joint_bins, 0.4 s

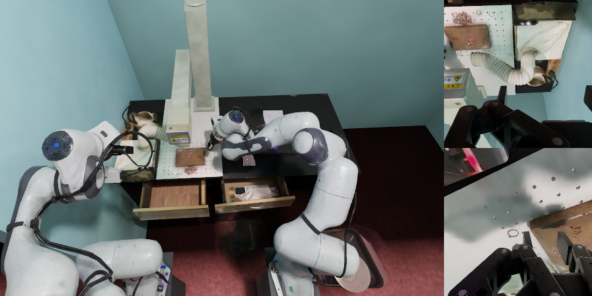R joints -22 51 48 -110 -45 161 -15, 610 36 68, 20 39 -90, -90 44 -1, 35. L joints 1 -64 7 -159 6 127 4, 354 360 425, 52 3 -85, 1 100 4, 88. Camera -139 -8 1150, 56 -2 -83, -4 -100 0

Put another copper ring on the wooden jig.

174 106 70 120 126 182 194 100 128 128 128 128 128 128 128 255
